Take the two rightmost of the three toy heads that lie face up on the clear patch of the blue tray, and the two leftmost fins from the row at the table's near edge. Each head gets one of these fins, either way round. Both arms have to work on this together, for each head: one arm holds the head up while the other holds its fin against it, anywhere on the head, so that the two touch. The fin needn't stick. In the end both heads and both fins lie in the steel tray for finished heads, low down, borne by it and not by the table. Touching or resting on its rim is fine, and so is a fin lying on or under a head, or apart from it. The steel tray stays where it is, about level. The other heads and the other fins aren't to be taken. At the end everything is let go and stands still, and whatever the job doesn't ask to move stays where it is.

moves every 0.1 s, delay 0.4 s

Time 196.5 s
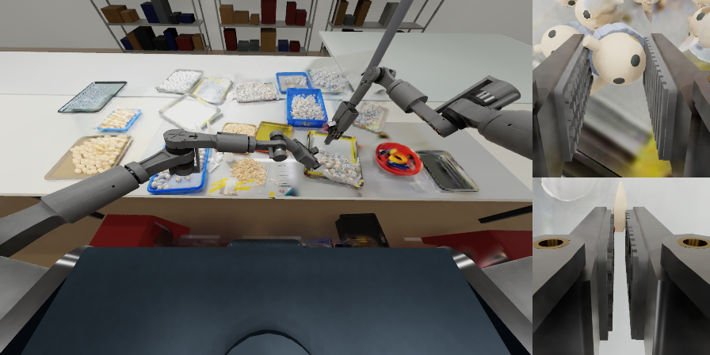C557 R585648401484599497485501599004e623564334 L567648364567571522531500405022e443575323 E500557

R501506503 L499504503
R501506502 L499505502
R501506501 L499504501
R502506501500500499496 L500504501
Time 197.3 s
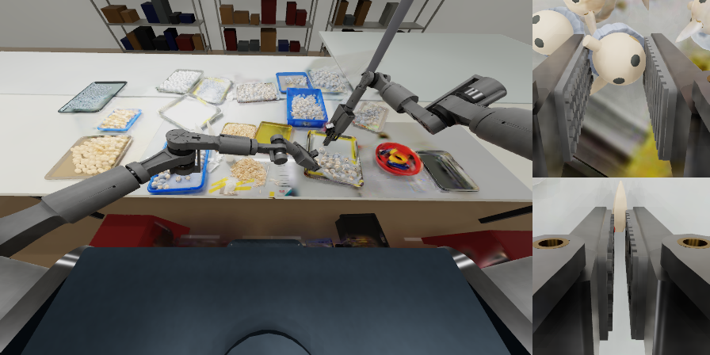C557 R586653404486599497485501599004e616563336 L567651363567571522531500405022e444575323 E500557

L499500502
L499501502
L499501502
hold
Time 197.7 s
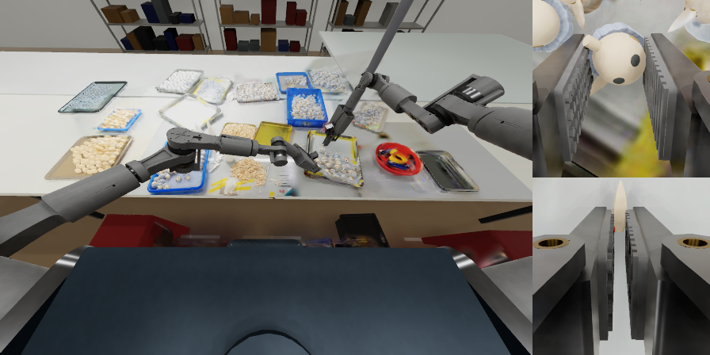C557 R586654404486599497485501599004e615563336 L568653362567571521531500405022e445574323 E500557

hold
R500501500500500500515 L500500501500500500521
R500500500500500500515 L499500500500500500521
R500500500500500500514 L500500500501500500517
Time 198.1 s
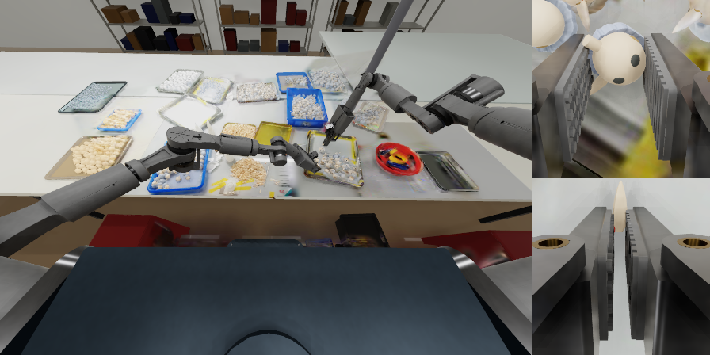C557 R586654404486599497485501599004e615563336 L567653363567571522531500405022e445573323 E500557

R500501500500500500506 L500501500500500500506
hold
hold
hold
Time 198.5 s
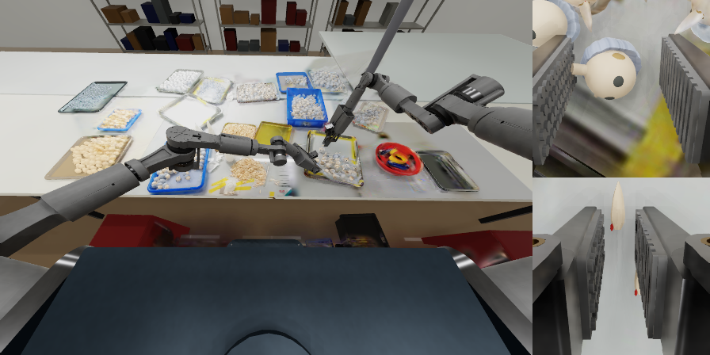C557 R586654404486599497485501599014e615563336 L567653363567571522532500405039e445573323 E500557

R500488500 L500488500
R499477500 L500476500
R502461502501500500540 L496460499501500500515
R503450501501500500540 L491449498501500500515
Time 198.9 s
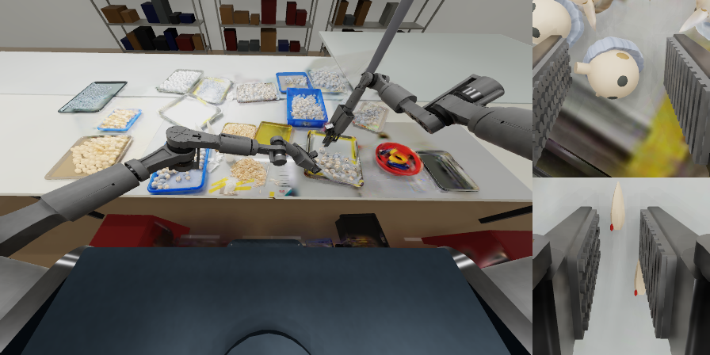C557 R586654404486599497485501599016e616562336 L567653363567571522531500405041e445572324 E500557

R506449503501500500540 L485448497501500499532
R508453503501500500532 L480452495500500499525
R505474503500500500521 L487474498500500500517e483480511
R502493502500500500512 L497492501500500500506e496491503
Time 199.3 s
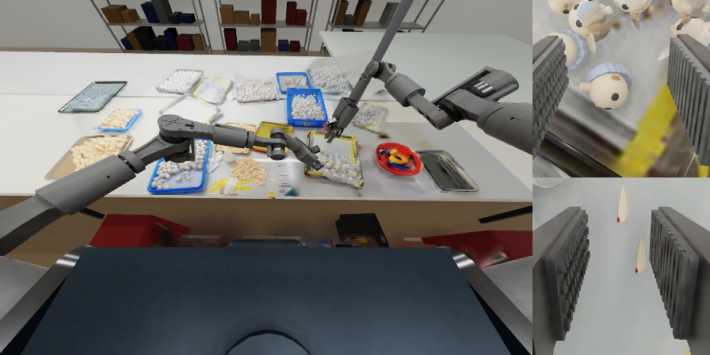C557 R587642404487599497485501599035e618558336 L566641362566572522532500405048e441566328 E500557

R499498501501500500505
hold
hold
hold
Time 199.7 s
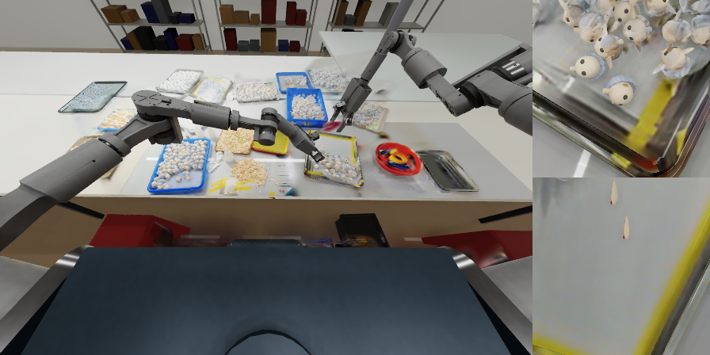C557 R588625405486599498485500599073e621550337 L560625362567571523532500405075e432556334 E500557

hold
hold
hold
hold
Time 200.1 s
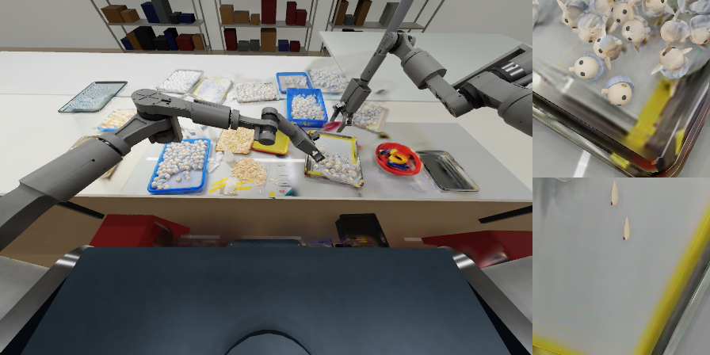C557 R588626405486599498485500599074e621551337 L560625362567571523532500405075e433556334 E500557

hold
hold
hold
hold
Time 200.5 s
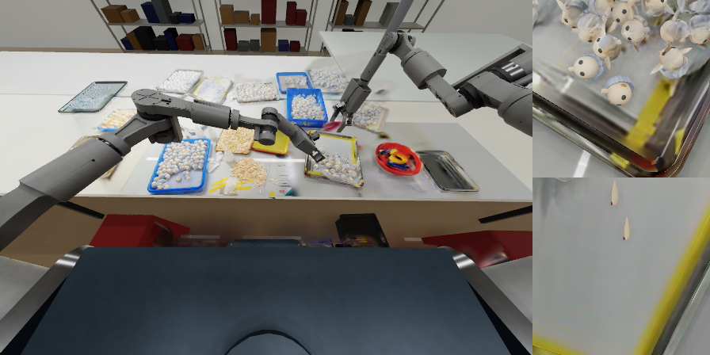C557 R588626405486599498485500599074e621551337 L560625361567571523532500405075e433556334 E500557

hold
hold
hold
hold
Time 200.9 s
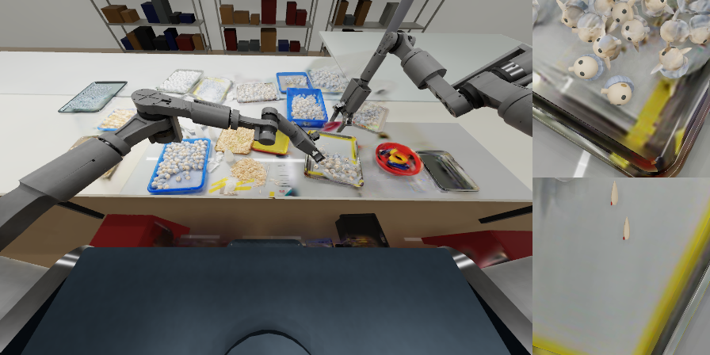C557 R588626405486599498485500599074e621551337 L560625361567571523532500405075e433556334 E500557

done
